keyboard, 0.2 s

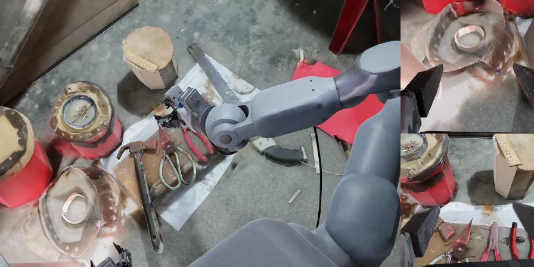R -99 1120 468, -53 71 46, 65 0 76, 81. L -271 1255 80, -51 60 61, 77 0 64, 74. Camera 1452, 0 95 33, 100 0 0

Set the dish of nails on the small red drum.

R> d6 s2
